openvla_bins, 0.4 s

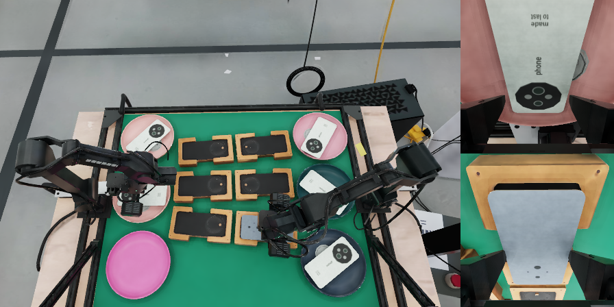R 120 236 933, -39 36 85, -9 90 -42, 73. L -330 134 998, -41 39 83, 0 91 -43, 79. Camera 989, -2 -42 -91

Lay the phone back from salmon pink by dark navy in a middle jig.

128 128 129 128 128 127 104 128 130 132 128 128 128 255
